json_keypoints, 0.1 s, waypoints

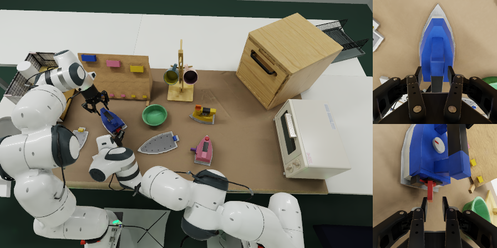R 445 333 46, 82 3 -58, 51 -49 71, 28. L 547 438 105, -25 -24 -94, 73 -69 -1, 50. Camera -28 -24 1046, 48 1 -88, 3 -100 1
{"right": {"points": [346.7, 330.1, 114.9, 432.4, 344.8, 28.8, 457.0, 321.7, 62.6]}, "left": {"points": [576.8, 467.5, 217.3, 572.2, 414.3, 104.4, 521.7, 462.1, 105.4]}}

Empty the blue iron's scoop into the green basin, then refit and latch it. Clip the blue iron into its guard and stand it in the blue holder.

{"right": {"points": [358.0, 338.0, 100.9, 444.2, 353.2, 15.4, 468.9, 329.6, 49.7]}, "left": {"points": [573.4, 461.2, 194.7, 570.7, 407.8, 81.7, 520.0, 456.3, 81.8]}}
